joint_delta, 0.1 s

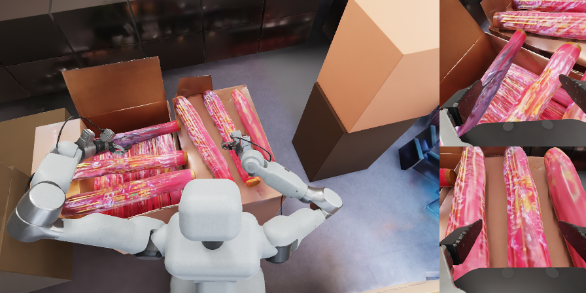R joints -14 44 -21 124 102 -42 64, 548 -75 892, 76 23 -61, 32 -95 3, 100. L joints 61 50 6 -102 -103 -9 42, 467 432 990, 62 -37 -70, -60 -79 -12, 100. Camera -170 -32 2023, 51 1 -86, 1 -100 -1

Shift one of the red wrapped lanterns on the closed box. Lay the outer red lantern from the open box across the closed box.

R610540415452595501538500 L564464469589542478542500
